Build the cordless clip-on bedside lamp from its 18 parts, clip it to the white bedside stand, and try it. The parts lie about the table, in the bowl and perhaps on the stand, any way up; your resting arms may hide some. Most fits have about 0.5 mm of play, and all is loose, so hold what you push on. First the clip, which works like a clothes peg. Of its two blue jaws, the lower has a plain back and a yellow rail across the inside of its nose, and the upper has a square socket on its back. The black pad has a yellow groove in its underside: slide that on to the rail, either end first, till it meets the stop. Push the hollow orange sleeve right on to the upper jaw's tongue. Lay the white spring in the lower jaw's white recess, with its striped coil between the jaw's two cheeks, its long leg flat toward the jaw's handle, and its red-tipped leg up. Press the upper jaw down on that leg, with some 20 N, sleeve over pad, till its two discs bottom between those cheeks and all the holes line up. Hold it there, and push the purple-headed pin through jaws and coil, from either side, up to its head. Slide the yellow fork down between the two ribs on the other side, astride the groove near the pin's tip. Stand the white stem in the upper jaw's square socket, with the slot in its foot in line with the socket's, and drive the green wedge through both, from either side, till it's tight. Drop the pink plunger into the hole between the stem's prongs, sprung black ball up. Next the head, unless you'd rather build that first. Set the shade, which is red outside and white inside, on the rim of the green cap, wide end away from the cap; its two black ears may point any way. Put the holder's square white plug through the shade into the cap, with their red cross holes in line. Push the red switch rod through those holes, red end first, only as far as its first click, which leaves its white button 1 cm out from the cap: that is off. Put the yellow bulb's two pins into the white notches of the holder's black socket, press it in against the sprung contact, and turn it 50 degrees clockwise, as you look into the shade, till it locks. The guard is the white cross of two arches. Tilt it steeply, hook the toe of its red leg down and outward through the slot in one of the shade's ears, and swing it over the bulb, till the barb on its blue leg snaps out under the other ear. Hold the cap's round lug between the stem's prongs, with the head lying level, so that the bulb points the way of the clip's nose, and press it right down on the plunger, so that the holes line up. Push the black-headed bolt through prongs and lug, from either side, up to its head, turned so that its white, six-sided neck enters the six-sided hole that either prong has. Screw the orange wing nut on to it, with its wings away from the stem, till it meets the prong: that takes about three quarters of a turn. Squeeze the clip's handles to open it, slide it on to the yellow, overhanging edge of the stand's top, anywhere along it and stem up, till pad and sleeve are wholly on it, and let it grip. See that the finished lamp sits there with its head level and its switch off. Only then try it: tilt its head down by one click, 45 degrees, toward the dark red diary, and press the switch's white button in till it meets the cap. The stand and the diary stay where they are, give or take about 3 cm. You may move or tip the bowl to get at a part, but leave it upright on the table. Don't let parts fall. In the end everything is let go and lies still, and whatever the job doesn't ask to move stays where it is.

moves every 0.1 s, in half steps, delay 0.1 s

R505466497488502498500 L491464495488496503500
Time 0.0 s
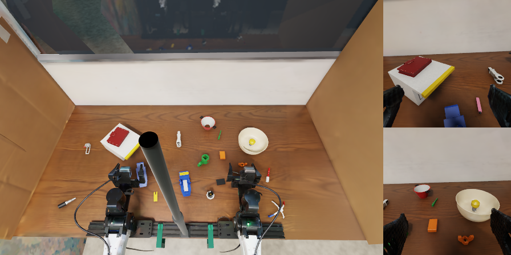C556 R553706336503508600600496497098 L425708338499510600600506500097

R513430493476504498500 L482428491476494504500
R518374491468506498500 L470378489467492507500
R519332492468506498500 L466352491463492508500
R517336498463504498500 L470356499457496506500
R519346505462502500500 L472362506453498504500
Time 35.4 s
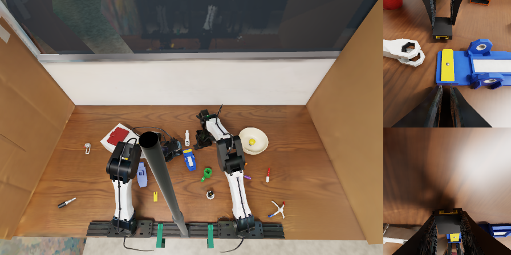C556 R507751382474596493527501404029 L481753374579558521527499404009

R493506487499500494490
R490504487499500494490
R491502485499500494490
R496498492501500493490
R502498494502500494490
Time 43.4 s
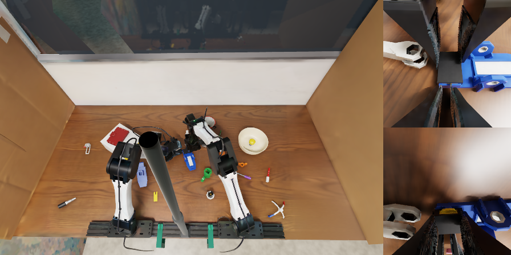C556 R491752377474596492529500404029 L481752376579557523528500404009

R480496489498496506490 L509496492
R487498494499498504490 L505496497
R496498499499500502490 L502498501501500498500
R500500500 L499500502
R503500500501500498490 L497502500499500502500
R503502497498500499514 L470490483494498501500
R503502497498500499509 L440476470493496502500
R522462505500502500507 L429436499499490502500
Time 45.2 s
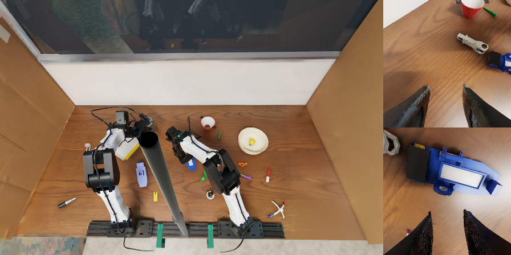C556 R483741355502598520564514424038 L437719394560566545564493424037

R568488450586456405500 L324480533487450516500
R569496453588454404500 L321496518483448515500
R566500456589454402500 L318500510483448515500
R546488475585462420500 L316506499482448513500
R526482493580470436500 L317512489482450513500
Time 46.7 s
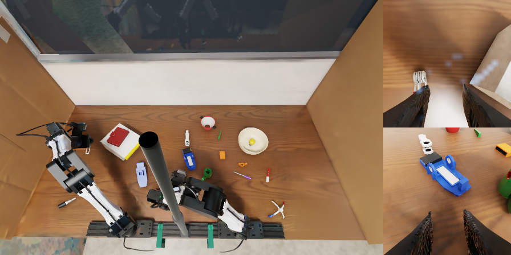C556 R485745338531546583595496468038 L348734381505585553600493502037

R503492503 L448562479487484507500
R500496500 L459536519493490512500
L465520521496492512500
L471506510497494510500
R497496500 L480502497495494506500
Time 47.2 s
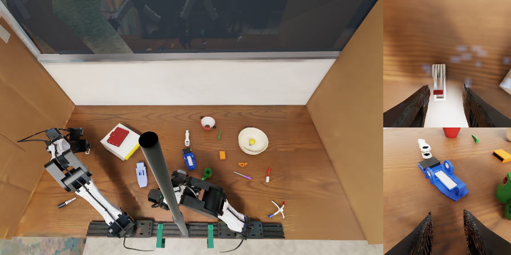C556 R486745338531545584595494468038 L343741382500586552600496507037

R497496500 L478504492495494506500
R497496500 L478504492495494506500
R497498500 L478504492495494506500
R497496500 L481506492495496503500
L486508492496496502500
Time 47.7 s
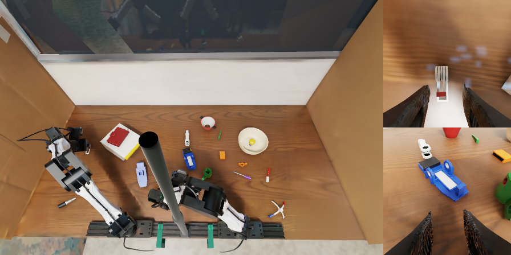C556 R486744338531545584595494468038 L341740382497586551600498508037

L493506492
L499504494
L501504496
L503504497
L503502497
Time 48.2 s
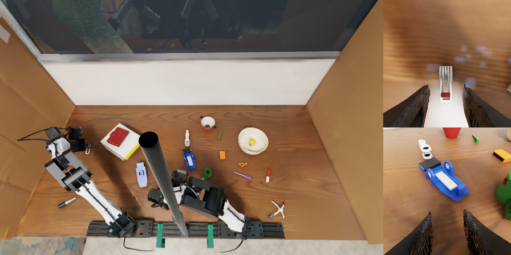C556 R486744338531545584595495468038 L341741382496586550600499509037

L503502497
hold
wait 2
L498520509
L497534516
L495542522
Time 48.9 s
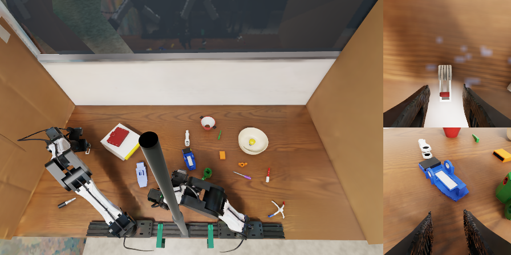C556 R486744338531545584595495468038 L341744382497587549600498509037

L493530525503498503500
L490514528506498505500
L493506528506498505500
L497506526
L500506526
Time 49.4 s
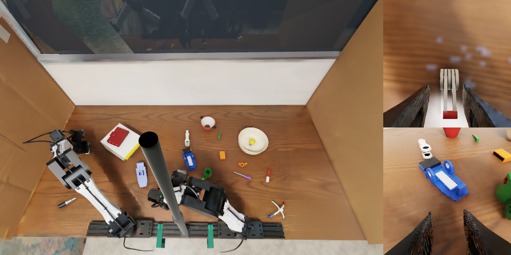C556 R486744338531545584595495468038 L339751383497587549599497512037

L500506526
L497504526502502507500
L498502524502502507500
L498498522503502505500
L501496518
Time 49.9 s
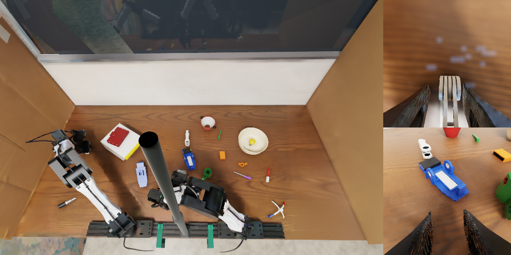C556 R486744338531545584595495468038 L339753385496587549599497512037

L500496516
L500496516
L500496516
L500496516
L503498512
L504498508
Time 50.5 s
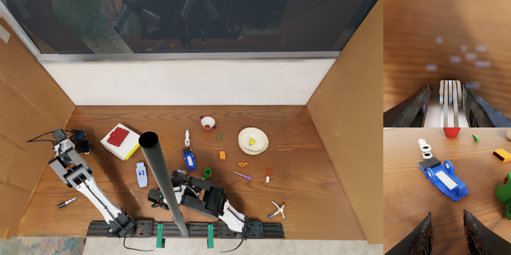C556 R486744338531545584595495468038 L339753387496587550599498511037

L502498504
L499498502
hold
hold
L498498499499500502463
L498498499500500500463
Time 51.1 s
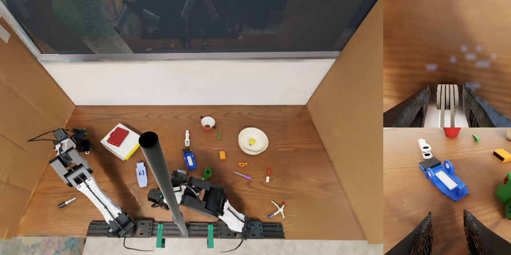C556 R486744338531545584595495468038 L339753387495586550599499511020

L498498499500500500481
L500498500500500500480
L500498500500500500480
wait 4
L500458500502500501490
L499416502503500503490
L516406493502500501490
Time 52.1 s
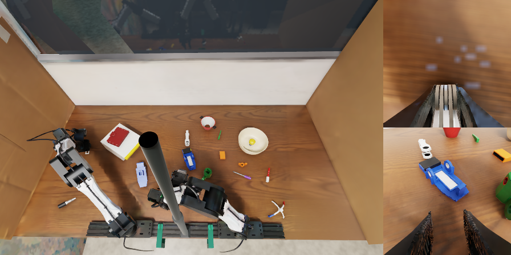C556 R486744338531545584595495468038 L340752386497588548599497511020

L534400486502500501490
L567384484
L595382481503498503490
L620390478
L628400477503494503490
